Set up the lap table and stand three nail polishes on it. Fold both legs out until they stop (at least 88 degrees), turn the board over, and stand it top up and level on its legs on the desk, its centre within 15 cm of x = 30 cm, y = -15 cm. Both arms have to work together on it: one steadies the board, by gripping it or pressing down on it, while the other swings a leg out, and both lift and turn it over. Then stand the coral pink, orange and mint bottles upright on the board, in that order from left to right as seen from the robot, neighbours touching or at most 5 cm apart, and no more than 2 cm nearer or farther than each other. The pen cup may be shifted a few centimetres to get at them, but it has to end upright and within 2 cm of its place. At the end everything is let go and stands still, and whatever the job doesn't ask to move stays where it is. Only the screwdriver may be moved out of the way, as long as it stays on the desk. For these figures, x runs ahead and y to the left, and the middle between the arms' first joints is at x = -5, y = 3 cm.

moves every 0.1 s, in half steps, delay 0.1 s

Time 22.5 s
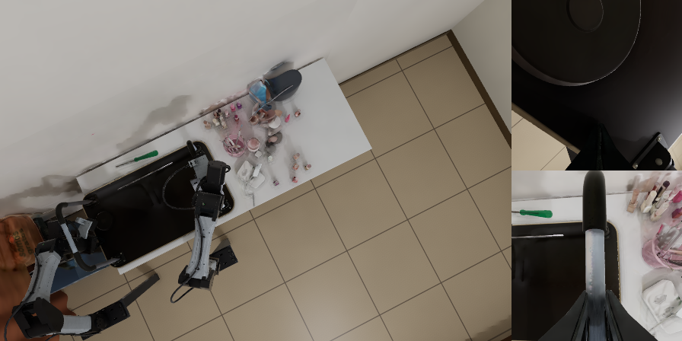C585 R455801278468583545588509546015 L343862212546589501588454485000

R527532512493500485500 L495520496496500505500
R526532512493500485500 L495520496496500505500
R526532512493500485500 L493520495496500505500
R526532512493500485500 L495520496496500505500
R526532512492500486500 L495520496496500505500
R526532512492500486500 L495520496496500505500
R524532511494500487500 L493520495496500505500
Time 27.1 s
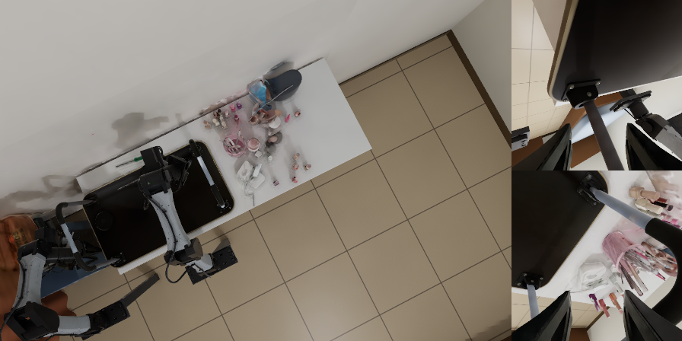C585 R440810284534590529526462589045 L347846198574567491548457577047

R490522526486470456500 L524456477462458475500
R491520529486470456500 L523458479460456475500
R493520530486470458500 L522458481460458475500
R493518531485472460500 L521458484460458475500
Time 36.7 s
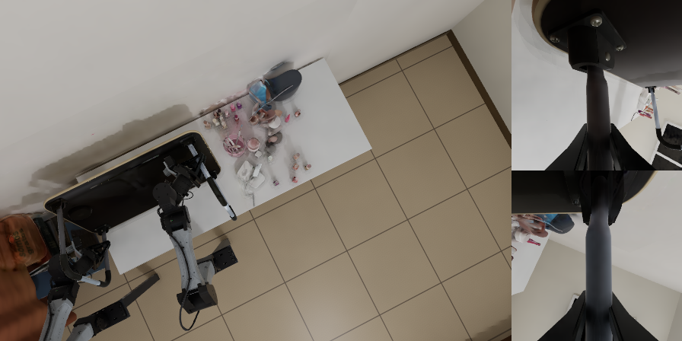C585 R457784290551517584477408532016 L355846212554557562531418548016

R536394479597510549490 L476436604594516539490
R539420476604510554490 L471458617601516544490
R532420482599508550490 L474450605595516542490
R525428486583502541490 L478458588580510532490
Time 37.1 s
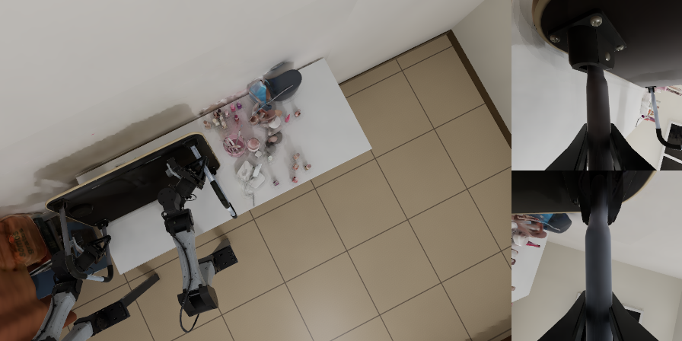C585 R461786288553508584485403519016 L354852219552552568536415537016

R519454488565498533490 L483472568564508528490
R516472487550494525490 L489486552552506521490
R508470495543494522490 L489482541544506519490
R500484504532492516490 L488492532533504514490
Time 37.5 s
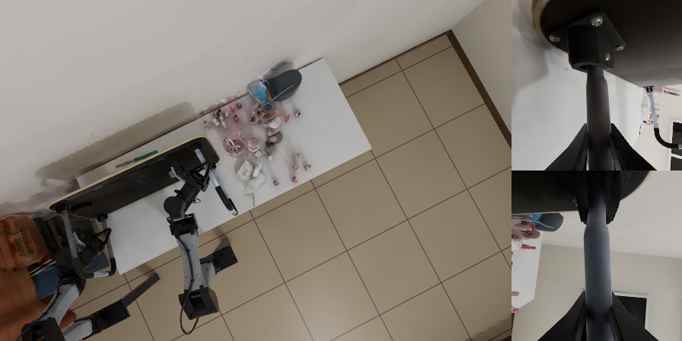C585 R464787285555501584491401508016 L353854225551545573540412526017

R494494511525490514490 L489502524525502514490
R491504512522488510490 L490510520519502511490
R491510512518488509490 L492516516515500510490
R488514515512488507490 L489520511512500509490
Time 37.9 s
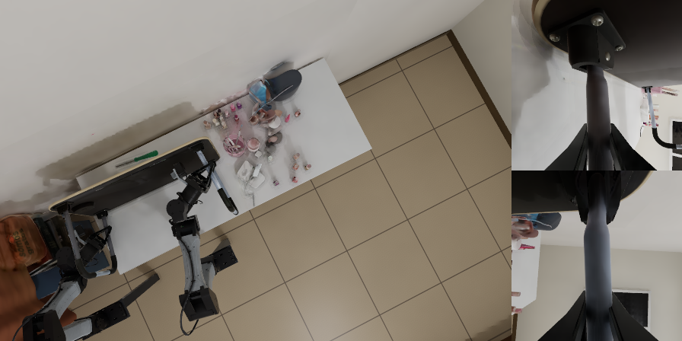C585 R466788283556499583492400504016 L353855227551542575541411522016

R485518518509486505490 L490524509508498507490
R484524520505486504490 L489528507504498506490
R482530519503486503490 L490534503
R482534521501486503490 L489538500499498504490
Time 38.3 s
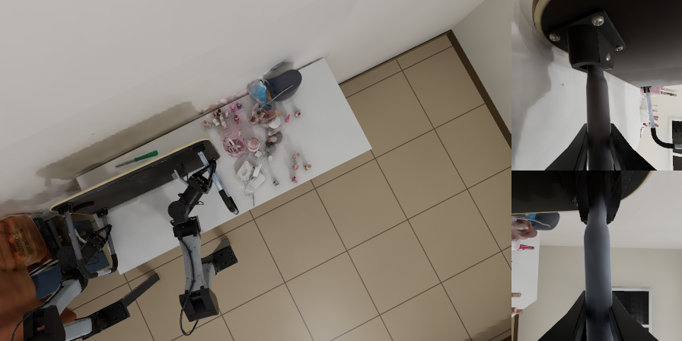C585 R466788283556498583493400502016 L353856228551540576541411520016

R480534520499486502490 L492538499
R479534522499486502490 L493538497496498505490
R479534522497486501490 L493536495494498504490
R479532522497486501490 L491536495494498504490
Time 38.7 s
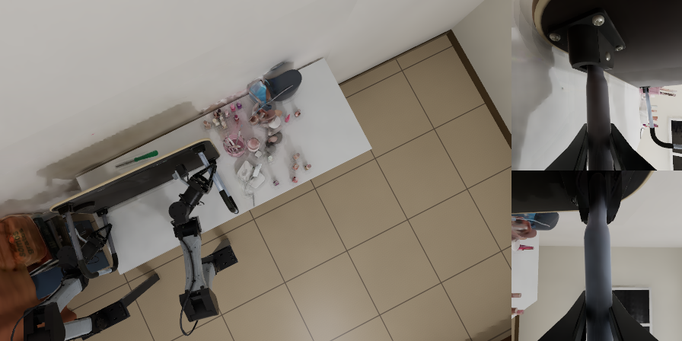C585 R467788283556497583494400501016 L352856228551539576541411519016

R479532522497486501490 L489536494494496504490
R479532522497486501490 L489536494494496504490
R478532524497486501490 L492534493494498504490
R479530522496486500490 L495532490492498504490
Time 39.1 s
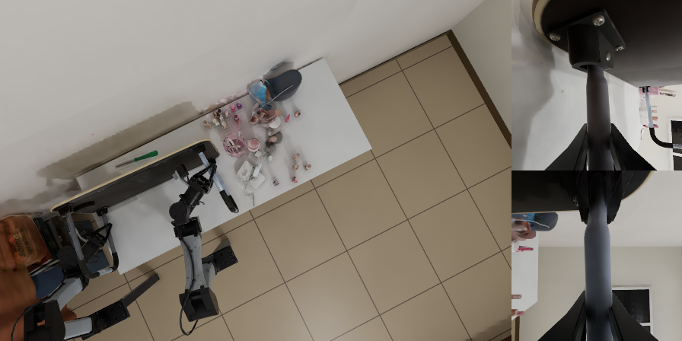C585 R466789283555495583494400498016 L352856229551538577541410517016

R480530518492488499490 L496530488490498503490
R484528515490488498490 L497528486489498502490
R484528515491490497490 L497528486489498502490
R484528515491490497490 L497528486489498502490
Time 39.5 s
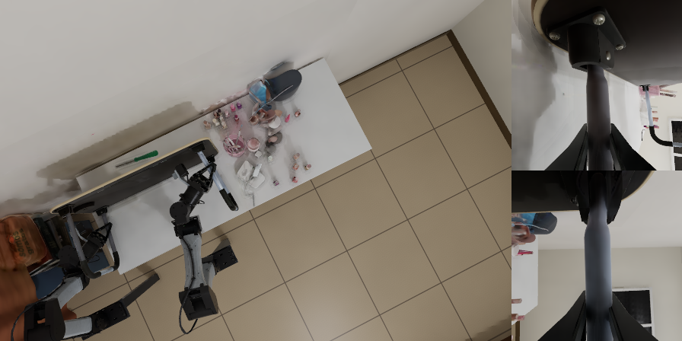C585 R466789284554495584495400497016 L352857230551538578541410517016

R484526513490490498490 L497528486489498502490
R488526510490492498490 L497526486489498500490
R489526507488494498490 L497526486489498500490
R492524505489496496490 L497526486489498500490
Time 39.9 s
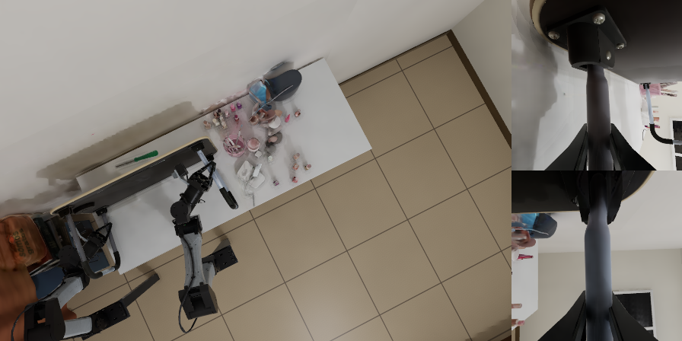C585 R466789285552494585495400496016 L352857230550538577542411517016

R492524504489498496490 L497524486489498500490
R492524504489498496490 L497524486489498500490
R494524504491498497490 L497524486489498500490
R494520504491498497490 L497524486489498500490
R494520504493498497490 L497524486489498500490
R495520502491498497490 L497524486489498500490
R495520502491498497490 L496522488491498501490
R495520502491498497490 L496522488491498501490
R495520502491498497490 L496522488491498501490
R495520502491498497490 L496522488489498500490
R495520502491498497490 L496522488491498501490
R495520502491498497490 L496522488491498501490
R495520502491498497490 L496522488491498501490
R495520502491498497490 L496522488489498500490
R495520502491498497490 L496522488489498500490
R495520502491498497490 L496522488489498500490
R495520502491498497490 L496522488489498500517
R495520502491498497490 L496522488491498501517
R495518502491498497490 L496522488490498498515
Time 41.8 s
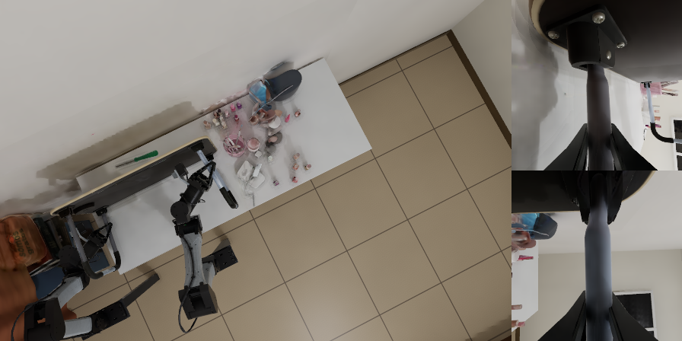C585 R466789285552494585495400496015 L352859228551541576544412518032

R495518502491498497490 L498508495495496496500
R495518502491498497490 L498506495494494493500
R495518502493498497490 L498506495494494493500
R495518502493500497490 L511492489490508488500
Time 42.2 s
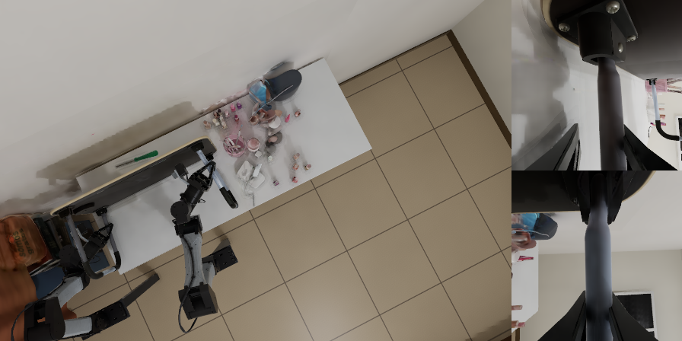C585 R465789285552494585496400496015 L352859228551541576544412517033

R496518500493500497490 L525478484488522481500
R497518501493500497490 L535478470486534475500
R497516501493500497490 L543480460486542474500
R497518501493500497490 L545480453489546472500
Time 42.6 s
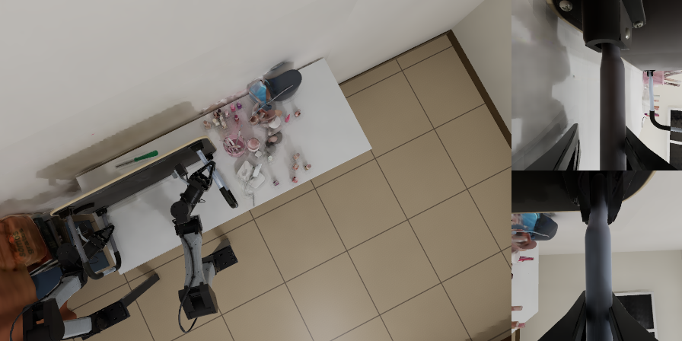C585 R465789285551494586496400496015 L355860225562541567538410520033

R497518501493500497490 L546478451491548471500
R497518501493500497490 L533476468496540475500
R497516501493500497490 L522472487503532480500
R497516501493500497490 L512474502507520486500
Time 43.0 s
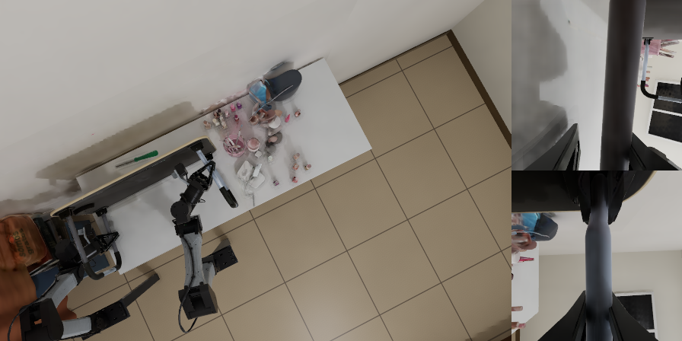C585 R465789285551494586496400496015 L360860219578537551531407521033

R497516501493500497490 L508478507510512491500
R497516501493500497490 L505478510512508496467
R497516501493500497490 L503478514511504498467
R498516499493502497490 L498490512506500502485
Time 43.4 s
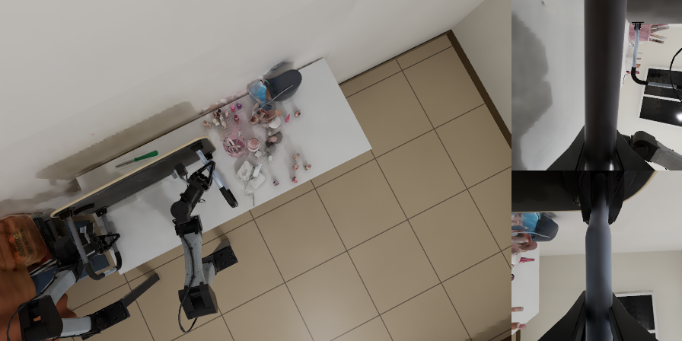C585 R465790285551495586496400496016 L361858218582532547528405515015

R498514499493502497490 L496492511502498501486
R498514499493502497490 L498492512500498500486
R498514499493502497527 L498492512
R498514499493502497527 L496492511
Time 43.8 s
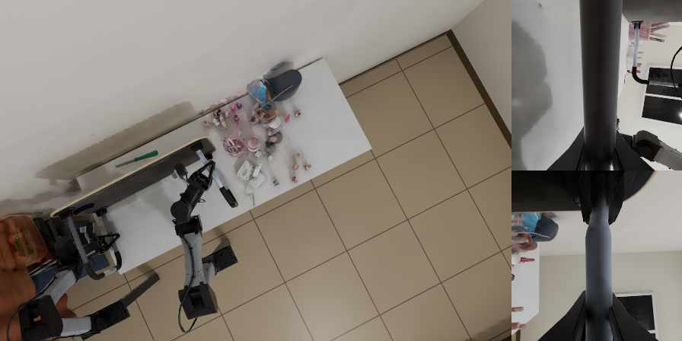C585 R465790285551495586496400497019 L361858218582532547528405514015

R498512499493502497522 L496492511
R504490495 L498492512
R504490495 L498494512
R504490495 L496494511
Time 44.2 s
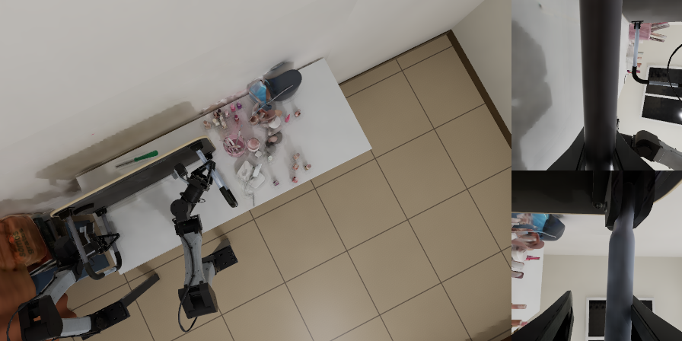C585 R464793286550498587494400502042 L361858218582532547528405514015

R514482486499518508530 L497494509
R522474476493532512530 L499494508
R529466468493544519517 L500496504
R537454463500552523500
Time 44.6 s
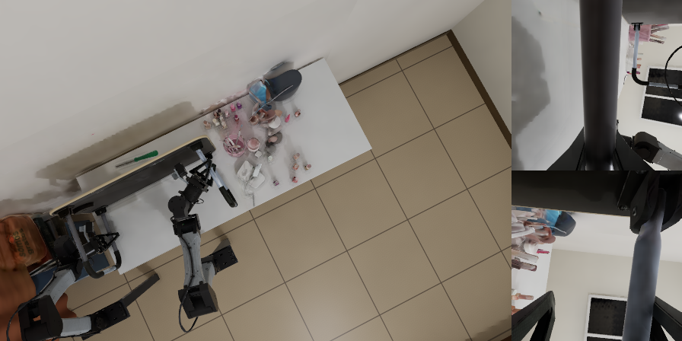C585 R463796285554510584493401516071 L361857219582532547528405515015

R548466452502560524500
R558478443500566523500
R562480438503566520500
R564480432505566515500
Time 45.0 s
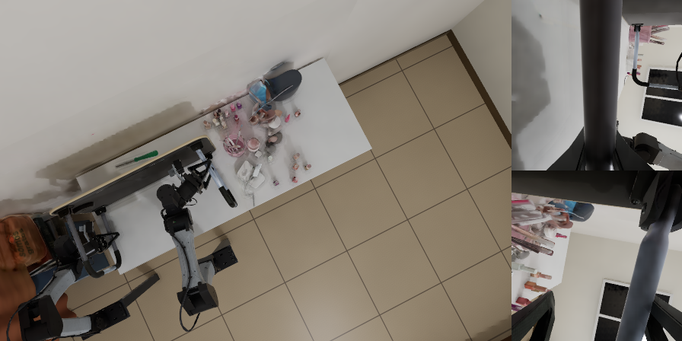C585 R463797283565524572506404527072 L360857220582533548529405515015

R562478436507562511500
R558472441508556507500 L501496496
R554470446509552505500 L502496494
R549466450511548504500 L502496494
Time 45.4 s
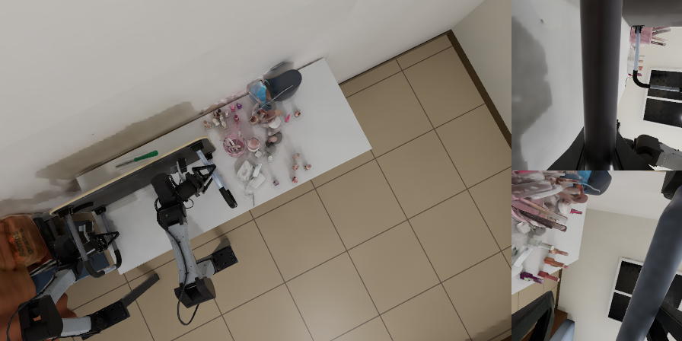C585 R466798278576533556517407532073 L360858220581533548530406515015

R545464453511546504500 L502496494
R542462456513544505500 L502496494
R537456475518540504484 L502496494
R530450494524534505484 L502496494
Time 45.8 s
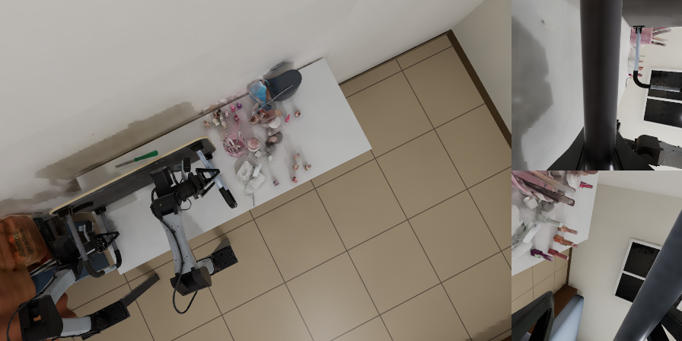C585 R468797274583538541524410535066 L360858220581533548530406515015

R529456498526526503476 L502496494
R525464496526520503484 L501494496
R524466498526514503490 L503494497
R519474501525512503500 L503494497
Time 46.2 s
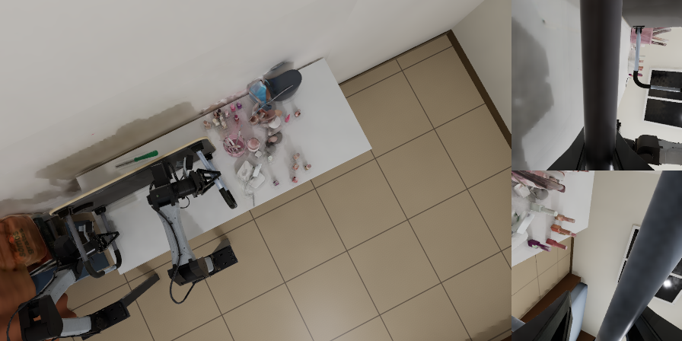C585 R469795273586537535526409533043 L360858220581533548530406515015

R518474503525510503500 L503494497
R518474504525510503500 L503494497
R515474506523508502460 L503494497
R510474508521506501460 L503494497
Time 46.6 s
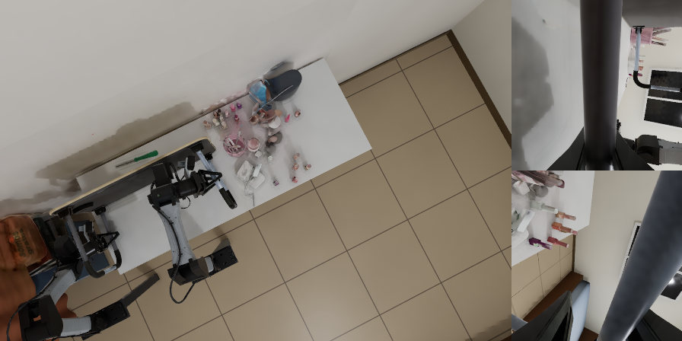C585 R472793273588534534526407527023 L360858220581533548530406515015

R502488505513502505478 L503494499
R501496496495498496485
R501496496493496495485
R501496496493496495485
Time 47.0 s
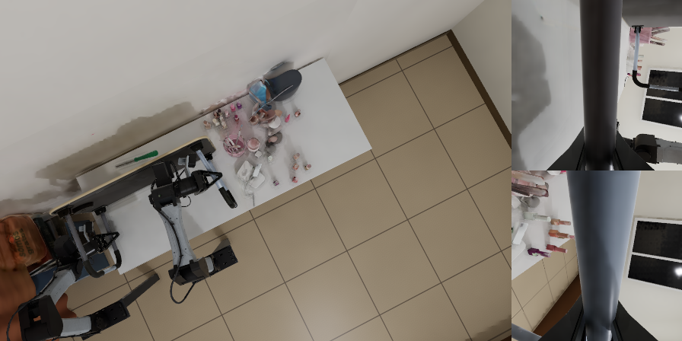C585 R471792275587536535531407518015 L360857220582533548529405516015

R502478494497498497490 L499482502506500502490
R504460495501498498490 L499466504509500503490
R507430492513498505490 L493438508522500510490
R510402491528500510490 L487414519534500517490
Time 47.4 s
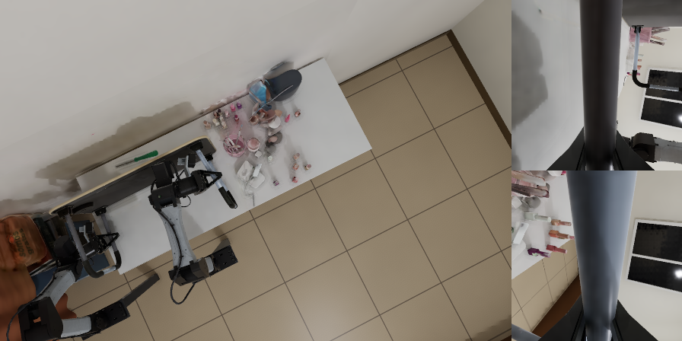C585 R471791275585538536531408522015 L361856218582533547527406519015

R514388490543502516490 L479402533552500526490
R519376490561506520490 L470396546570502535490
R525388484580510526490 L460414566588502544490
R528396476596512529490 L452430584600504552490
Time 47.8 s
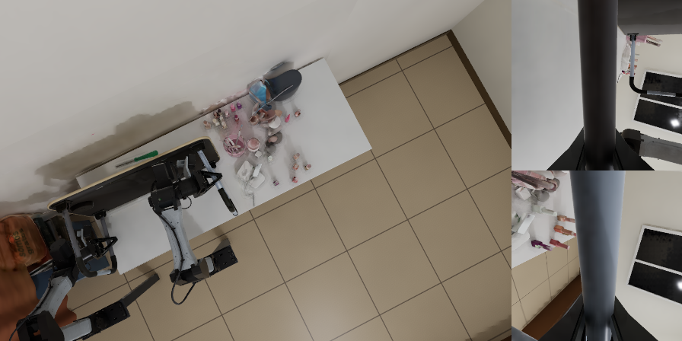C585 R472789273582546535536412531015 L361850215582533547524406524015

R533394469610516530490 L447426602613506559490
R532386471619518531490 L445420614620506562490
R528380483625520532490 L441406625623506565490
R519374501619520525490 L446404616616504562490
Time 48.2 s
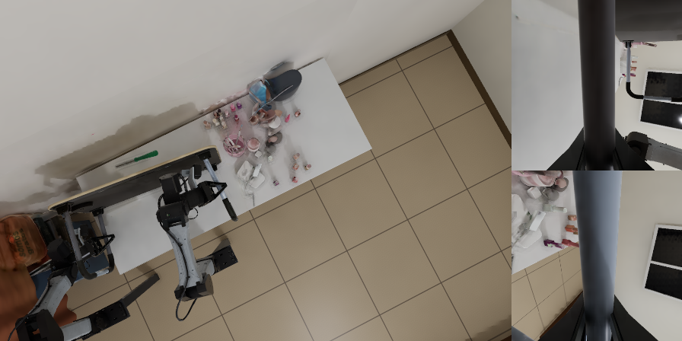C585 R476792264577551540546414521015 L358850220580532550530405511015

R513368516610520520490 L452404600607504557490
R513368516614522521490 L451398603612502561490
R518378509620524528490 L445392614619502565490
R519376507617524524490 L448394611616504562490
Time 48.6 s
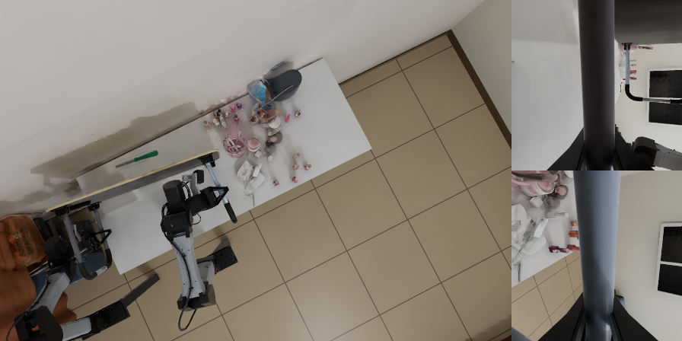C585 R476793262574551544551415512015 L355848225579530554535406502015

R517366511611524522490 L456392601610504560490
R511358521604524518490 L462396584603504555490
R513366516611524522490 L456390595610502560490
R513368516609524521490 L457392593608502559490
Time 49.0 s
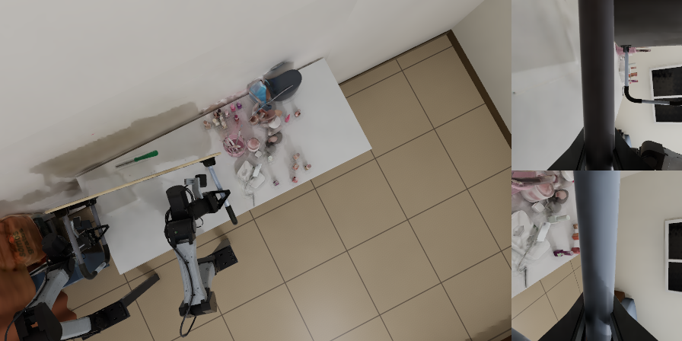C585 R477794260572551547555416506015 L354847229578529556538407496015

R513366516607524521490 L458392589606502559490
R511356521604524518490 L464392580601502555490
R511358523601524516490 L465396577599502554490
R515370518613526523490 L456384595612502561490
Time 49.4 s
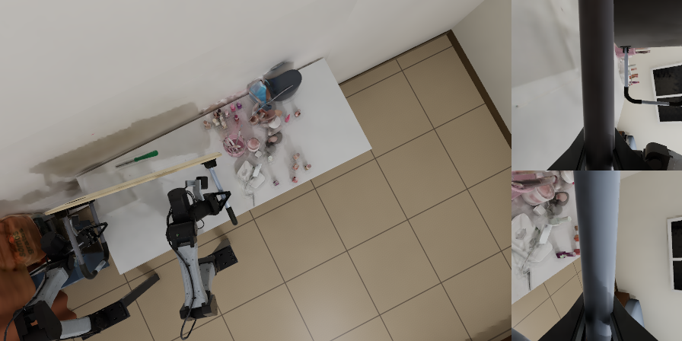C585 R478795259572551548557418503015 L353846231577528557539408492015

R515370518613526523490 L456384595610502560490
R514372520607524521490 L462388586606502559490
R516382521609526523490 L459388587607502561490
R516406521615526530490 L453386598615500564490
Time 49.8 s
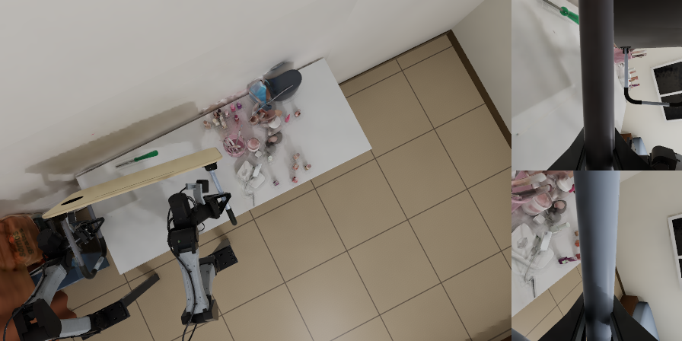C585 R478794258570548553560420493015 L350842236577525559543412481015

R515406523611526529490 L455390592611500563490
R514404525617526531490 L454378596617500565490
R512386530608524525490 L462380580608500559490
R511402534617526529490 L456368590615500564490
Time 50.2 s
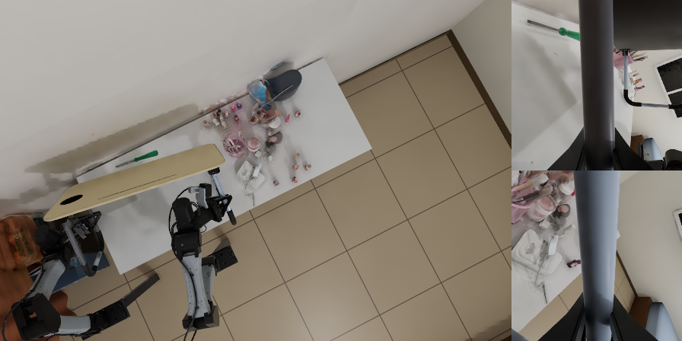C585 R478800256568546557565426482015 L347840243576523561549418470015

R511396534609526528490 L463376578608498559490
R510416536614526532490 L457370586615498564490
R507442543616524537490 L451366591619496565490
R508438541608524536490 L457374582613496563490
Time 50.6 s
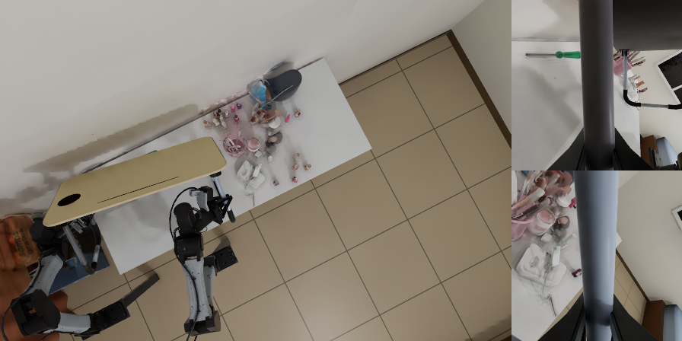C585 R479801257568538563567432469015 L345835251576518563553426458015

R503462548609522540490 L452370583615494564490
R499480553604520543490 L451374576611492563490
R497500554605520545490 L448370581616492562490
R497498548595516542490 L452378565605490556490
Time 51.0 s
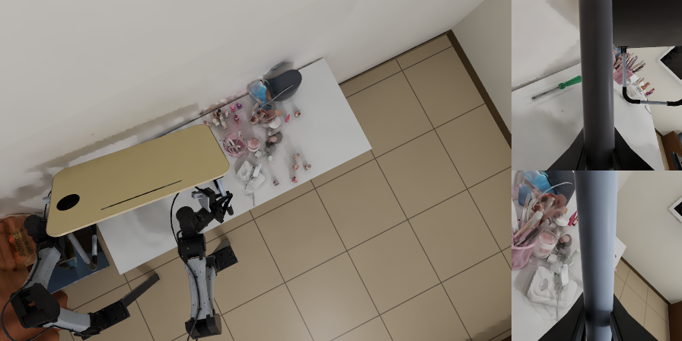C585 R478807261568528568570449451015 L341827260575512565559444441015

R495508547587514541490 L455386558598488551490
R493512547584512538490 L456396550593488549490
R495514543577512535490 L457406546585488547490
R495522537567510531490 L460434538578488542490
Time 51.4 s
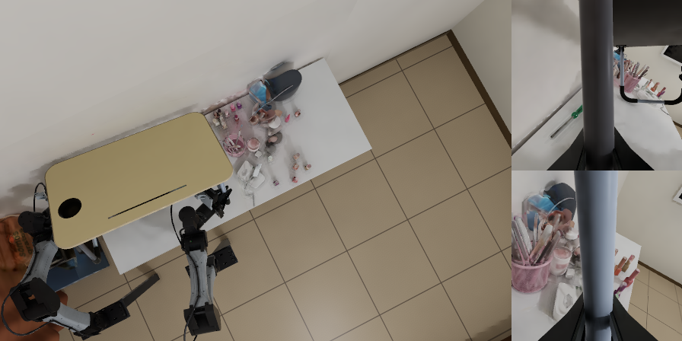C585 R476816266567519572574470440015 L339820267576505565563466430015

R496532528557508525490 L462460533570486537490
R497530520546508519490 L464472529563484532490
R498540516537506516490 L462498527556482527490
R500546511527504512490 L463510525549480523490
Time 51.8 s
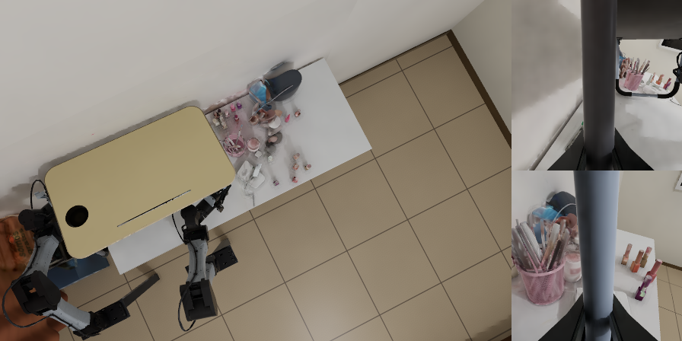C585 R475824270567513573574486434015 L338823269578502563562480424014

R502550505522504510490 L461514524544478519490
R502536501514504507490 L461502524539478517490
R503532499509504505490 L459500525534476513490
R503534497 L458500527529474509490
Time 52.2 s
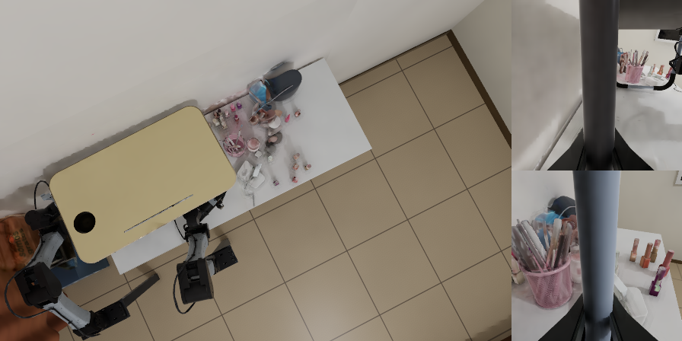C585 R475829271567509574574495433015 L339829268580500561560489421014

R503540497 L458504527527472508490
R504540495 L456504526525472507490
R504536495 L455504528521472506490
R505536493 L455502528519472505490
